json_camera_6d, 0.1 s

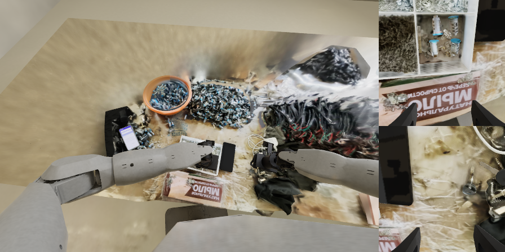R 347 200 797, -14 34 93, 95 30 4, 50. L 96 200 784, 19 47 86, 95 12 -27, 50. Base. Head -6 62. Camera 931, 0 -47 -88
{"right": {"position": [0.347, 0.200, 0.797], "rotation": [0.263, -0.892, 0.367, 0.954, 0.297, 0.039], "gripper": 0.050}, "left": {"position": [0.096, 0.200, 0.784], "rotation": [0.234, -0.876, 0.422, 0.954, 0.123, -0.274], "gripper": 0.050}, "base": [0.000, 0.000, 0.000], "head": [-0.104, 1.081]}

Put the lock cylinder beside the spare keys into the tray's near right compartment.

{"done": true}
